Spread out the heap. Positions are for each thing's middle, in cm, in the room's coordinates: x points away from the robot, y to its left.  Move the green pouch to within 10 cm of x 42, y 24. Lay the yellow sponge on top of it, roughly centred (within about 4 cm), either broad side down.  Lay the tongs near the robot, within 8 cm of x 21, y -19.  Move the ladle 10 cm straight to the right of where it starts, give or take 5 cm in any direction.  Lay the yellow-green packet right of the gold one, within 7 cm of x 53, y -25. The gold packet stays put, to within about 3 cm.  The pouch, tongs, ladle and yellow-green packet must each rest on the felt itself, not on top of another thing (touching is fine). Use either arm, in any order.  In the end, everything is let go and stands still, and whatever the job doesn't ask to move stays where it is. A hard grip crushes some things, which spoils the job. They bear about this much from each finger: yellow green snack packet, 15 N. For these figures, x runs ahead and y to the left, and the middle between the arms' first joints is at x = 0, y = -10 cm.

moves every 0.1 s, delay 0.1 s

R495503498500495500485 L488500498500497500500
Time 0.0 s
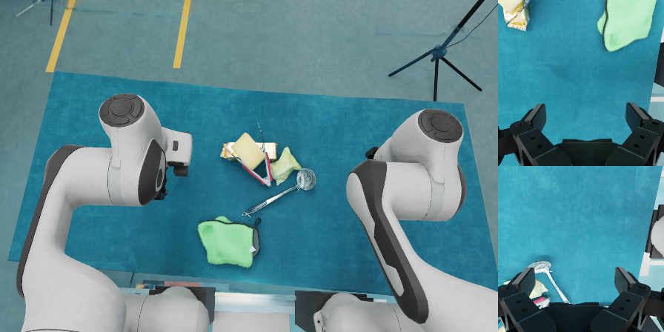C570 R574708307499600497500497400085e573621191 L449707313499600499499499400085e448621196

R490505496500491500485 L476500496500495500500
R484508494500485500485 L462500494500492500500
R479512492500482500500 L451500492500490500500
R478514490500481500500 L449500491500490501500
R478516490500481501500 L449500490500491501500
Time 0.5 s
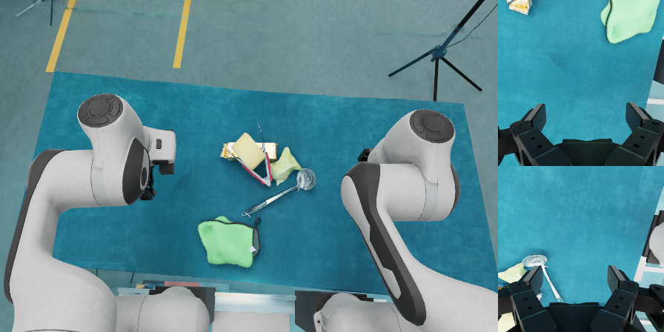C570 R571709306499600496513496401070e574621191 L439707313500600499508499400085e448621196

R478516489501480501500 L450500490500491501500
R479515489501480501500 L450499491501492501500
R484512491501485501500 L463499493501495501500
R483512491501485501500 L462500494500495501500
R483512491501484501500 L459500495500494501500
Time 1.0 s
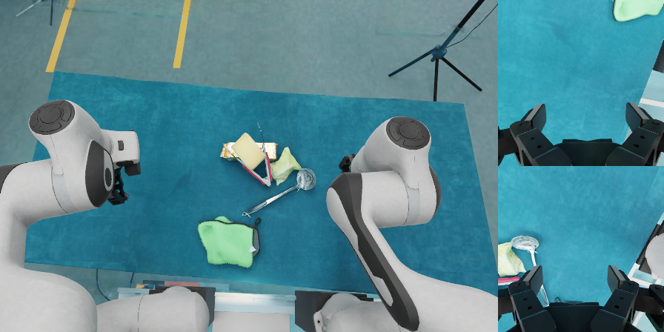C570 R564713304500600495533495406070e577621191 L422707310500600499521499402085e450621196

R480513490501482501500 L453501495500492501500
R484511491501486501500 L461502497500494500500
R483512490501486501500 L459503497499494500500
R482513490501484501500 L456505498498494501500
R480514489501482501500 L449505498498492501500
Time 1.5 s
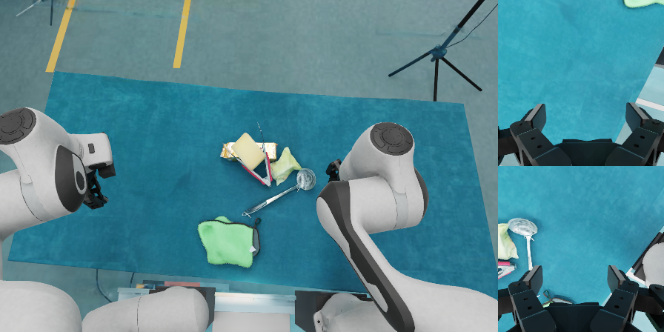C570 R558716303501600495550495413070e580621192 L410706308501600502531501405085e451621196

R483512490501486501500 L458506499497495501500
R483512490501485501500 L456506499497494501500
R482513490501484501500 L454506499497494501500
R480514490501481502500 L448506498498492501500
R484512491501486501500 L459506498497495500500
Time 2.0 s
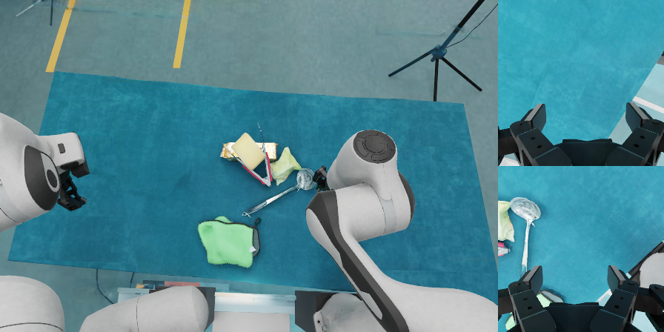C570 R553718301502600495565496424070e582622192 L395706306500600502541502409085e451619201

R481514490500483501500 L457506497497494500500
R477516489500480501500 L454505497497494501500
R480515490500482501500 L460505499497495501500
R476518489500480501500 L462505498497496501500
R473520488499477501500 L466506499497496501500
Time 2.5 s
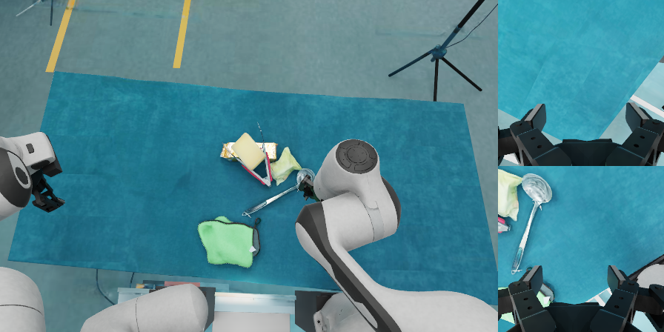C570 R546721298502600497580496439070e585621193 L382706305501600502550501413085e449617207

R470522487499473501500 L474506500498498501500
R467523486498472501500 L481506500
R466524486498471501500 L487506501
R466525487498471501500 L491505501
R466525487498471501500 L492505501
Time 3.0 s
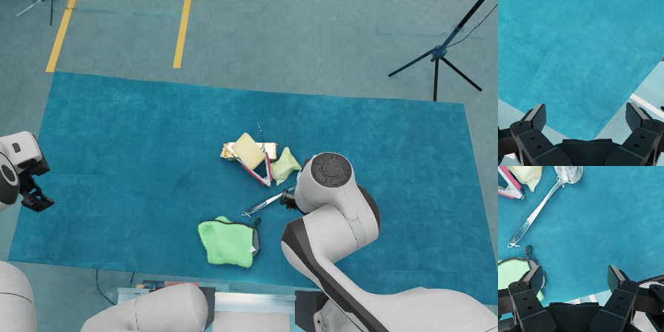C570 R536726295503600498595497468070e588620197 L377706305501600502553501415085e447616210

R467525486498471501500 L492505501
R467525486498471501500 L492505501
R467524485498471501500 L492505501
R467524485498471501500 L492505501
R467524485498471501500 L494504500
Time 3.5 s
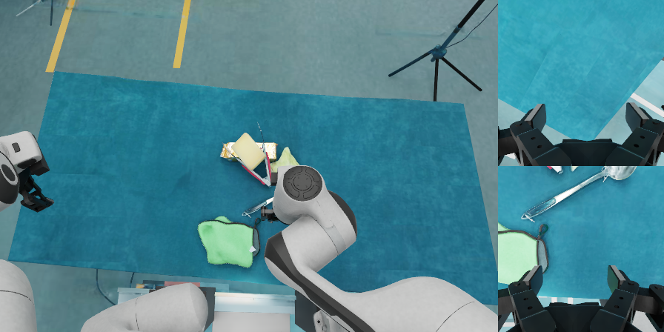C570 R525732291503600499600497504070e587617206 L376707305500600502552501415085e447615211

R467524485498471501500 L496502500
R467524486498471501500 L498501499
R467524486498471501500
R467523487498471500500
R466522487498472500500
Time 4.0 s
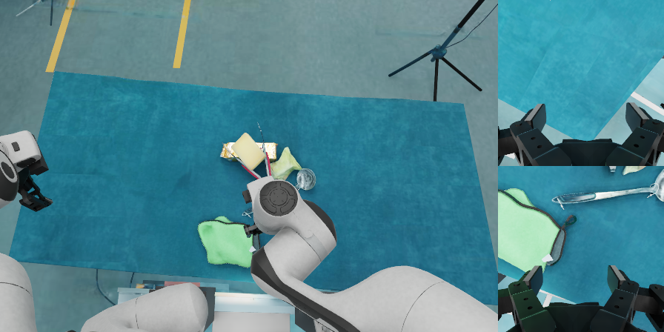C570 R514739287502600501592498540070e584615214 L375708305500600500552500415085e446615213

R465522488498472500500
R464522488498471500500
R464522488498471500500
R464523488498471500500
R465523488498471500500
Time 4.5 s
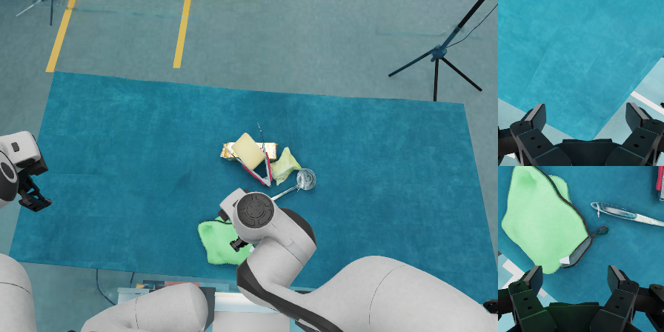C570 R503744283501600501572499570070e577613222 L374708305500600500552500415085e446615213

R466522489498472500500
R469521490498475500500
R474518492499479499500
R477516493499483499500
R481514494499486500500
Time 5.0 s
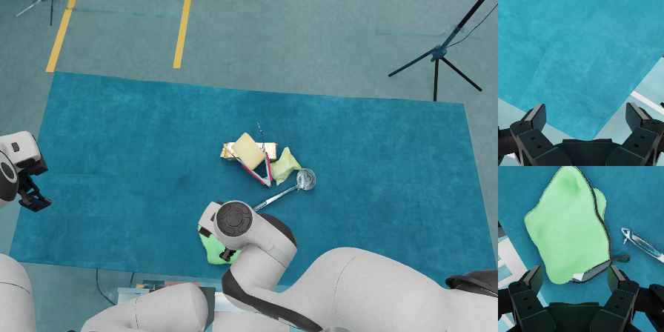C570 R493749280500600501546499589070e569613229 L374708305500600500552500415085e446615213

R484513495499487500500
R486512495499489500500
R488511496499491500500
R488510496499492500500
R488510495499491500500
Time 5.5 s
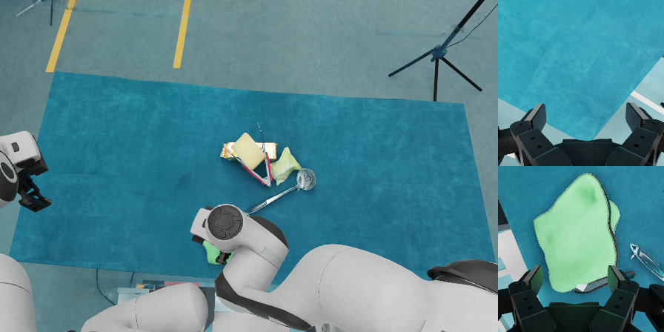C570 R489752279500600501534499594070e565614232 L374708305500600500552500415085e446615213

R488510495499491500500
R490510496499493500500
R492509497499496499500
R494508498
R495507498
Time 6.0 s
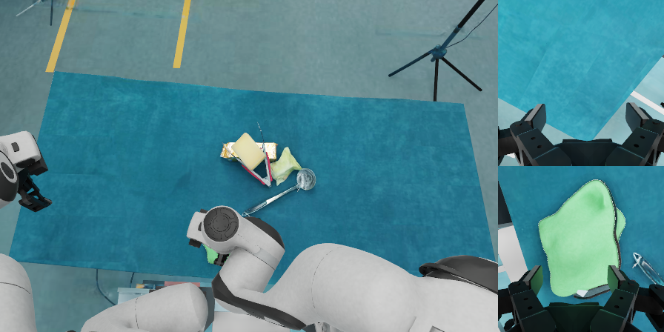C570 R487753278500600501528500596070e563614233 L374708305500600500552500415085e446615213

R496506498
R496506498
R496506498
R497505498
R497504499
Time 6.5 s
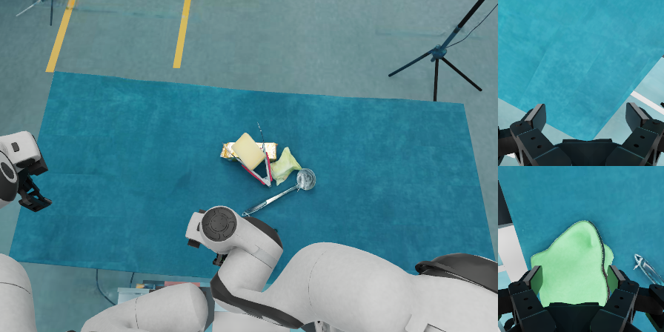C570 R486753278500600500528500596070e562614233 L374708305500600500552500415085e446615213

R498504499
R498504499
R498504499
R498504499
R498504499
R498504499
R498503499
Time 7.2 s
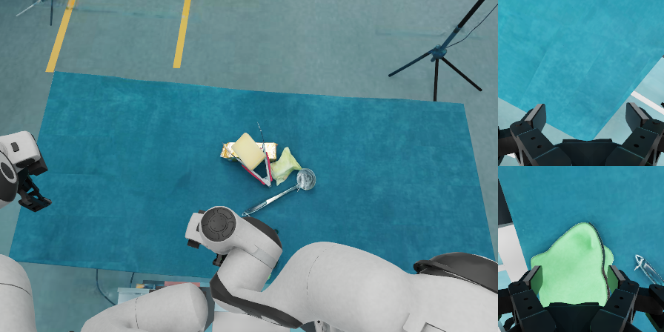C570 R486754278500600500527500596070e561614234 L374707305500600500552500415085e446615213

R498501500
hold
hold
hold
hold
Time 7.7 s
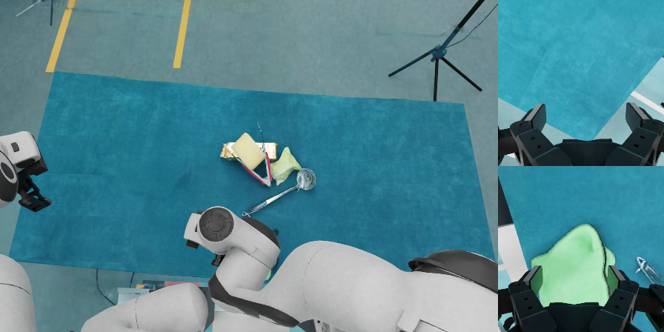C570 R485755277501600500526500596070e560614234 L374707305500600500552500415085e446615213

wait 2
R511501494
R521503489
R533507481500499501500
R542510475
R543507474
R535512478
R525515484
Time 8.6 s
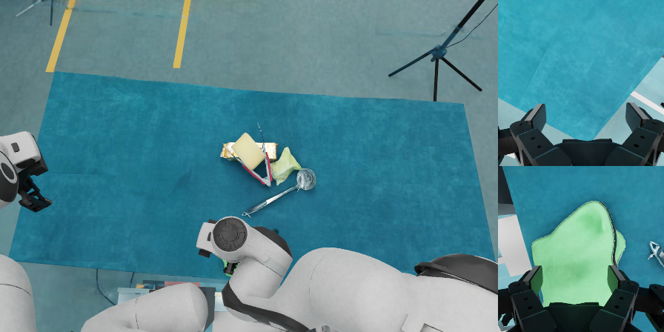C570 R494760272502600499525500597070e562614233 L375707305500600500552500415085e446615213

R516518489
R511516492
R507517494
R505517495
R504516496
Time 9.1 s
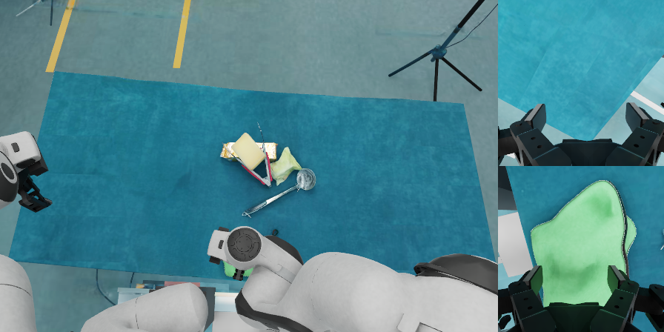C570 R498765270500600500525500597070e561614233 L375707305500600500552500415085e446615213

R504515496
R504514497
R503513497
R503513498
R503511498
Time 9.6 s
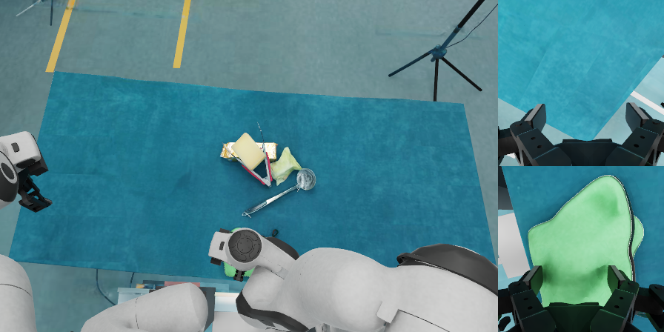C570 R498769269500600500525500597070e557615236 L375707305500600500552500415085e446615213

R503508498
R503505499
R502503499
R502502500
R502501500
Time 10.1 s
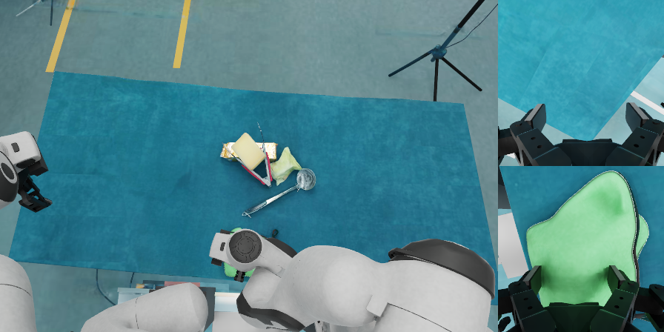C570 R499771269500600500525500597070e555616238 L375707305500600500552500415085e446615213

R502501500
R502501500
R502501500
R502501500
R502501500
R502501500
R502501500
R501501499
R501501499
R501501498
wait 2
R501500499500500500460
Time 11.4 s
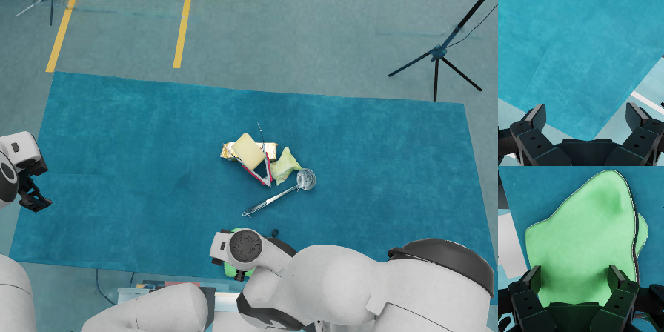C570 R499771269500600500525500597070e554616238 L375707305500600500552500415085e446615213

R501500499500500500460
R501500499500500500460
R501500499500500500460
R502501499500500499460
R502501499500500499460
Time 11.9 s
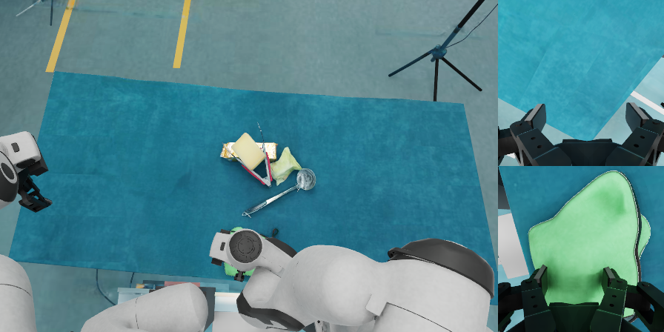C570 R499771269500600500525500597053e555616238 L375707305500600500552500415085e446615213

R502501499500500499460
hold
R501488499
R501476500
R491463509500505499490
R480451518500510500490
R468453528501514501490
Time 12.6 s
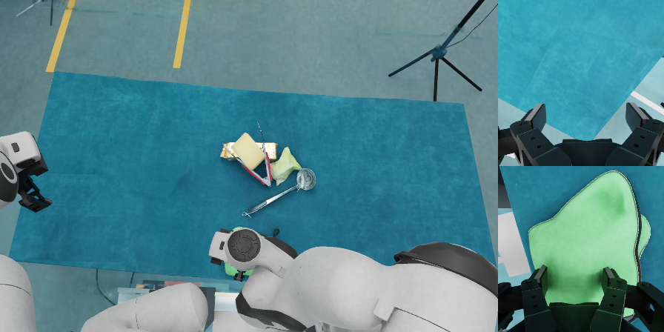C570 R498768269501600499527500596053e557615237 L375707305500600500552500415085e446615213

R463461532501516501490
R462472532500516500490
R471483524499512499490
R470489524499512499490
R468493526499513498490
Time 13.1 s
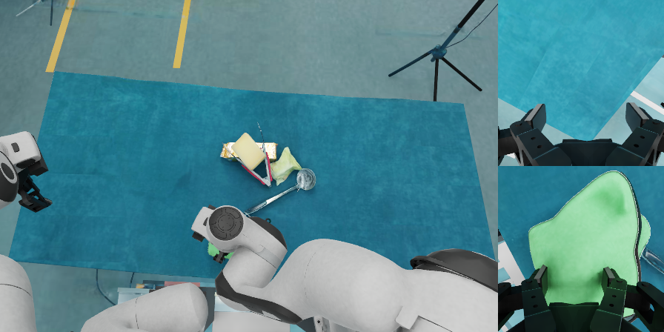C570 R487757280498600501545500589053e559615235 L375707305500600500552500415085e446615213

R463494530499515498490
R469495526499511498490
R467495528499511498490
R466495530499512498490
R463494533499515498490
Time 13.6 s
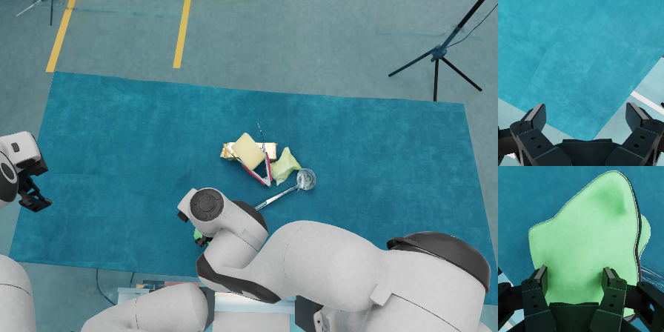C570 R477755289498600501560501580053e553617241 L375707305500600500552500415085e446615213

R470494527499511498490
R469495529499511498490
R467495531500513498490
R463494536500515498490
R470494530500511498490
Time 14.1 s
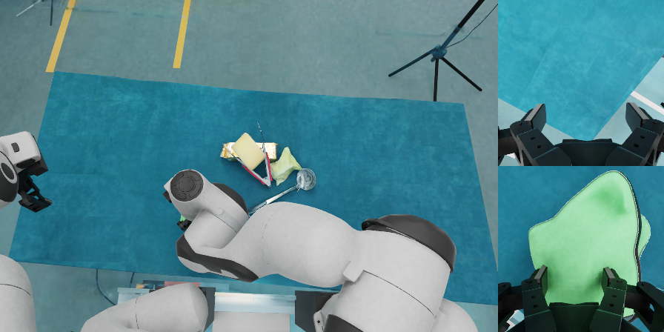C570 R466755298498600500573501568053e545621248 L375707305500600500552500415085e446615213

R469497531500511498490
R467500532500512498490
R463501534500515498490
R469499528500511498490
R468500530500511498490
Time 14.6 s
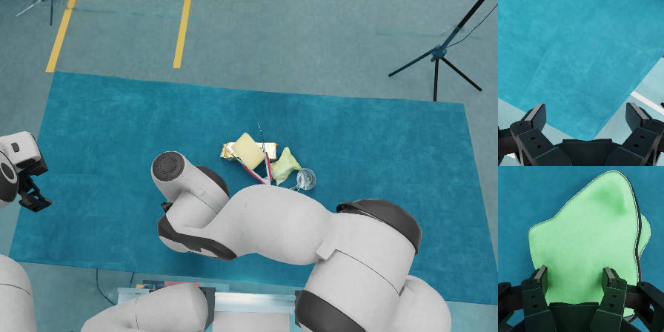C570 R456756309498600500584502554053e538627255 L375707305500600500552500415085e446615213

R466500531500512497490
R462499534500515498490
R467497528500511498490
R465498529501511498490
R463499529500512498490
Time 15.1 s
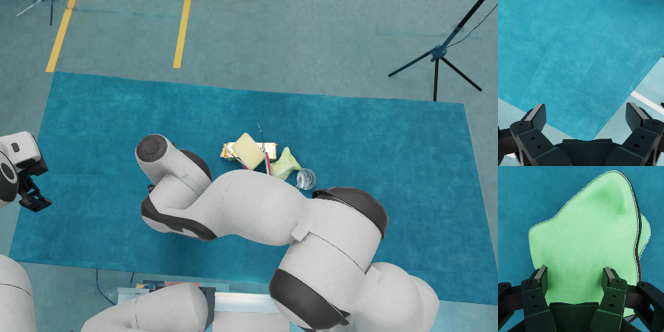C570 R446759319498600499592502539053e530635261 L375707305500600500552500414085e446615213

R459498532500515498490
R465497526500511498490
R463498527500511499490
R461498528500513499490
R458498531500515499490
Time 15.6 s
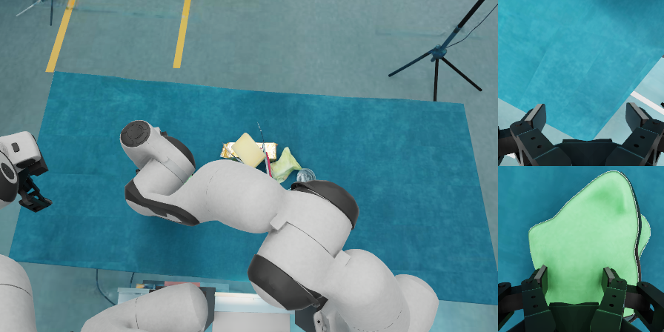C570 R436761329499600500597501522053e522645267 L375707305500600500552500414085e446615213

R464496525500511499490
R463499523500510500490
R465500520500510500490
R466500519499510500490
R470497514499508500490
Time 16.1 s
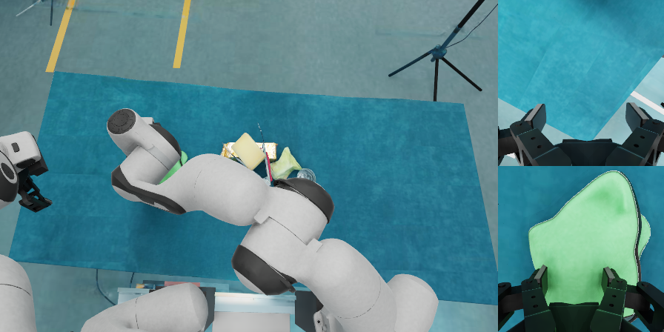C570 R427765339500600501600500506053e516657271 L375707305500600500552500414085e446615213

R476499508499504500490
R482501503
R486501499
R488499498
R489495498
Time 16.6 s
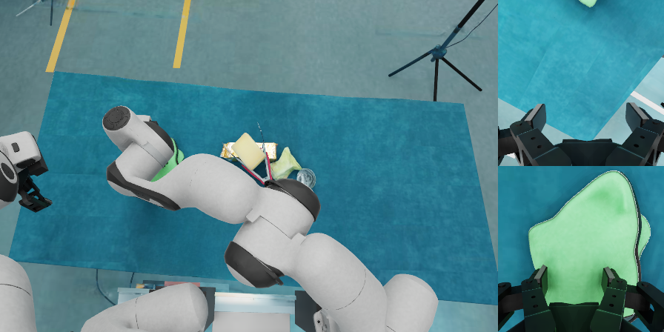C570 R423770343501600500600499501053e512667274 L375707305500600500552500414085e446615213

R490495498
R491498497
R491501497
R491502497
R491502497
R491502497
R491502497
R491501497
R491501497
R491501497
R491501497
R491501497
R491501497
R491501497
R491501497
R491501497
R491501497
R491501497
R491501497
R491501497
R491501497
R491501497499500501532
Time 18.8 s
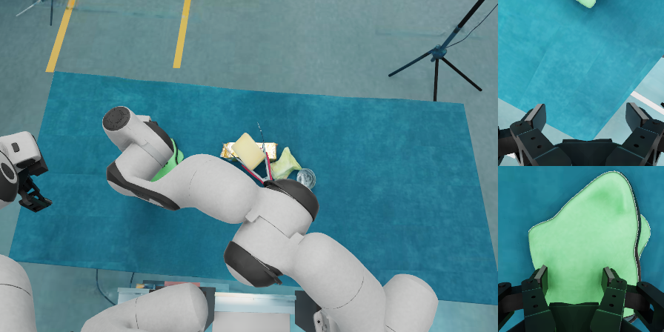C570 R422771343501600500600499501053e512668274 L375707305500600500552500414085e446615213

R491501497499500501532
R491501497499500501532
R491500497500499501526
R490483498500499501515
R491468498
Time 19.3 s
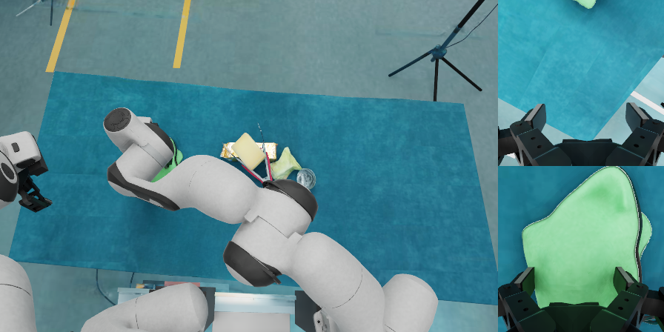C570 R422773342501600500600499500083e512669274 L375707305500600500552500414085e446615213

R498453498
R508443496500500501500
R516439494
R531446489498502499500 L507502503500502500500
R545455485497503499500 L515505506501505500500
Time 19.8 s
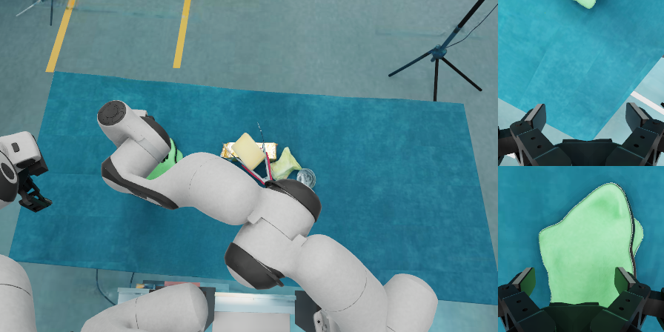C570 R421762344499600502600501500085e513664273 L375707305500600500552500414085e446615212

R554464482497505499500 L522507508502507500500
R546473483498504499500 L520506505502506500500
R547476483498504500500 L527507506503509499500
R548479482499504501500 L534508507504511499500
R552479482499505501500 L542510510505514499500
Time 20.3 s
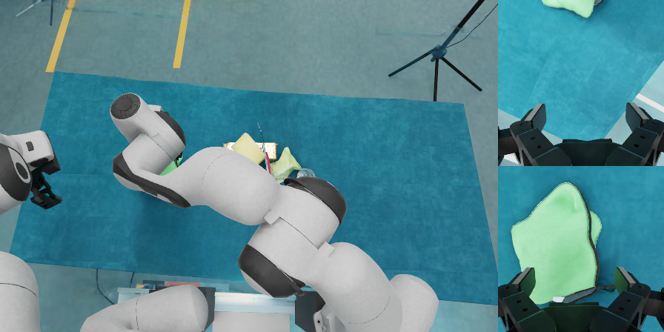C570 R435754342501600501600499495085e520650270 L380710308500600501546501411085e446615211

R544480483499504501500 L537508508504512499500
R546479482499504501500 L540509509505512499500
R547478482499504502500 L541510510506513499500
R552478482499504502500 L546512512506515498500
R543480483499503502500 L539509509505512498500
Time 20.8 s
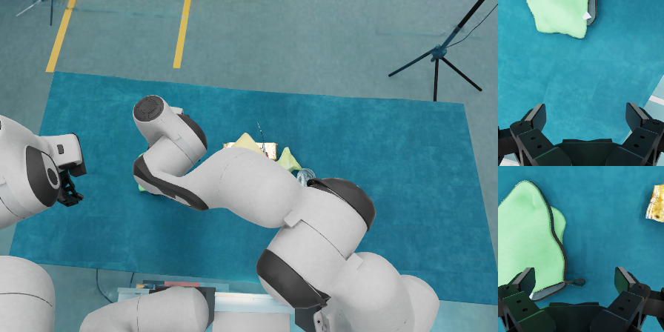C570 R449752340502600501599498489085e528639266 L393714312500600505532505406085e446617207

R545479482499504502500 L541509509505513498500
R546479482499504502500 L542510511506513498500
R550479481499504502500 L547511513506515497500
R542481483499503502500 L539509509505512497500
R544480482500503503500 L540510509505512497500
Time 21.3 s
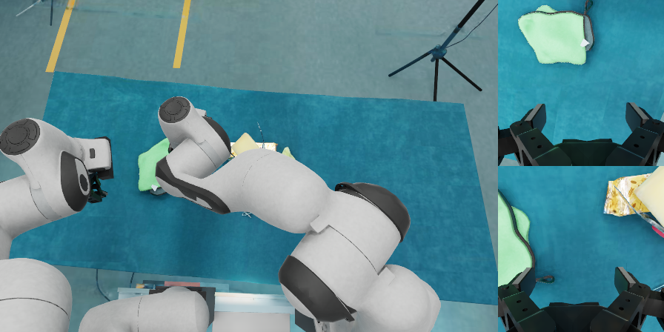C570 R464749337502600500599498484085e536631262 L407719316502599510517509402085e446618204

R545480482500504503500 L541510510505513497500
R550480481500504503500 L546511512506515498500
R541482483499503502500 L538509509504512498500
R543481482500503502500 L539509509504512498500
R544481482500503502500 L540510509505513498500
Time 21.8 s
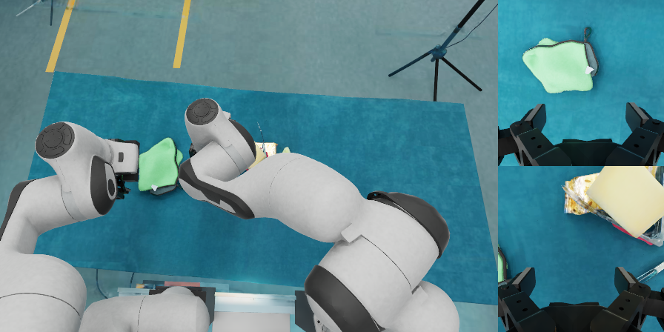C570 R479746335502600500597498478085e545624257 L421723320505599514502514401085e443618203

R549482482500503503500 L544511511505514497500
R541483484500502502500 L536510508504511498500
R543483484500502502500 L537511509504512498500
R544482483500501502500 L538512511504513498500
R549482483501502502500 L543515513504515498500
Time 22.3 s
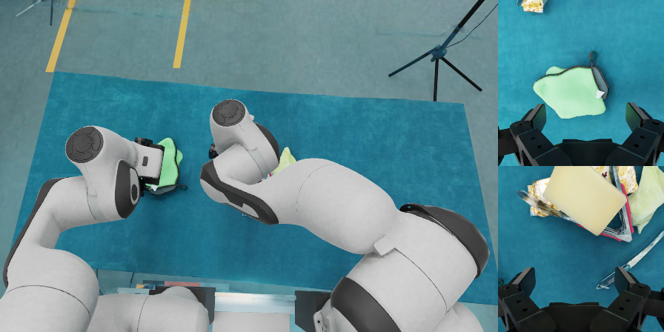C570 R493743332502600499596498471085e553619252 L435726324508598519487520403085e441618204

R541484484 L534514511502511498500
R544483484501500502500 L535516512502512499500
R546483484501500502500 L535518514502512499500
R551483484502500501500 L540520516503514499500
R542485485 L532518513501511500500
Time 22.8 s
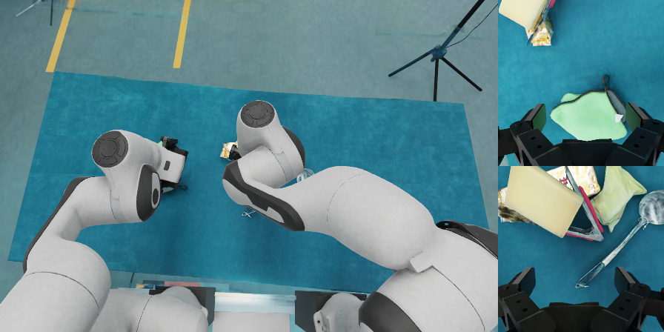C570 R507741329501600498594499465085e561616245 L449729327513596523472526407085e438617208

R544485484502499501500 L533520514501512500500
R545485483502500501500 L534520515502512500500
R550485483502500501500 L539520518502514500500
R542486485 L531518515501511500500
R543485484501499501500 L532519516501511500500
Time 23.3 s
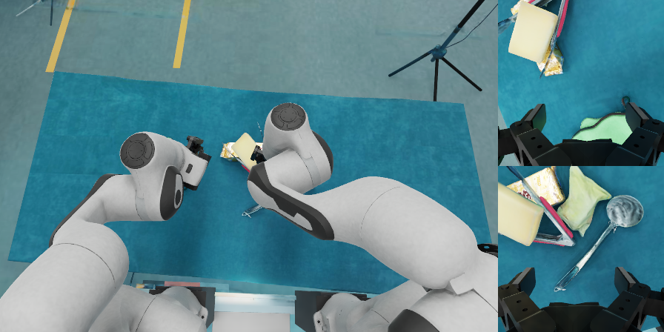C570 R522738327501600499592499460085e569614238 L464734330518595525458530414085e437615217

R544485483501500501500 L532519519502512500500
R549485482501501500500 L537520521503514500500
R541487482 L528518519502511501500
R538487481 L530519520501511501500
R536487480500498500500 L531519521502512502500
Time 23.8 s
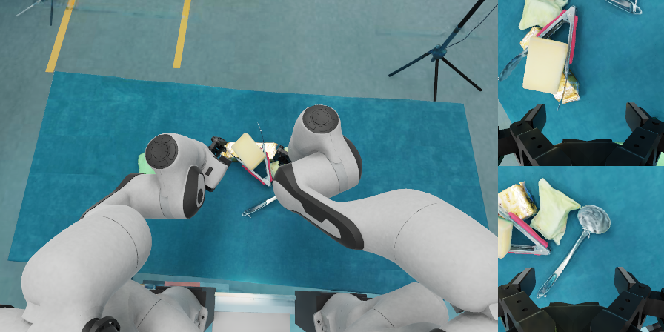C570 R536735326500600500590500455085e576613231 L478738333523594526446535423085e439614228

R537488481500499500500 L535520523503513501500
R531489482 L528518520502510502500
R526490483 L526518519502509502500
R521491484500497500500 L521517518502508502500
R518492484500497500500 L519515518502508502500
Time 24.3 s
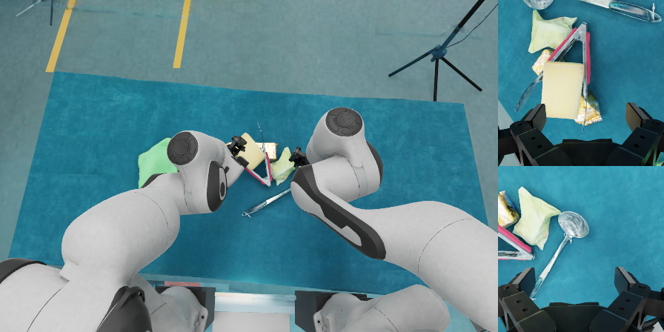C570 R546733324500600500588500453085e581613225 L490742337528593526436538433085e445613239

R516493485500497500500 L517514516502507502500
R515493486500497500500 L514513515501505502500
R512494486499496500500 L511512514501504502500
R509494486499496500500 L509511513501504502500
R507495487500496500500 L508510512501503502500
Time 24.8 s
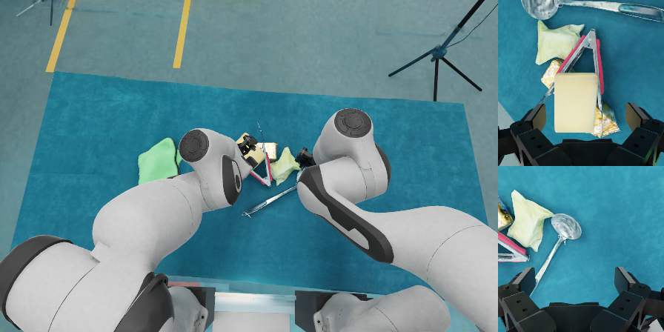C570 R549732323500600500587500451085e582614223 L497745340530592526431539439085e451614244

R506495487500496500500 L508510511501503502500
R506495487500496500500 L508510511501503501500
R506495488500496500500 L507509510501503501500
R506494488500496500500 L505509509
R506494488500496500500 L503508508
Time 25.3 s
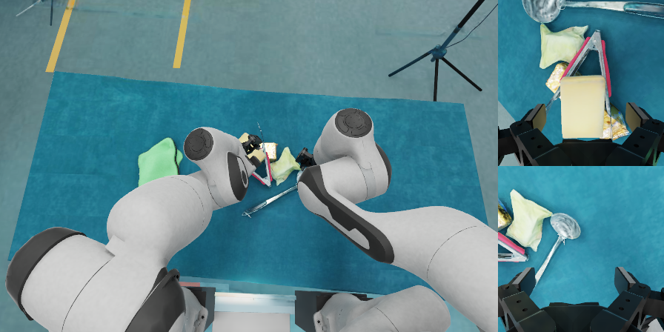C570 R549732323500600500587500451085e582614223 L500746341531592526429540442085e454615246

R506494488500496500500 L502508507
R506494488500496500500 L501507506
R506495488500496500500 L501507506
R505495489500496500500 L502507506
R504495492 L501507506
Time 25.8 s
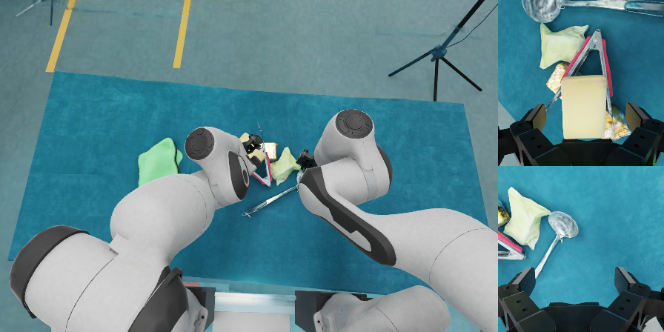C570 R550732321501600500588499453085e583614222 L500746341530592526428540443085e455615247

R502496494 L501507506
R502497496 L501507506
R502498497 L501507506
R502498497 L501507506
R502498498 L502507505
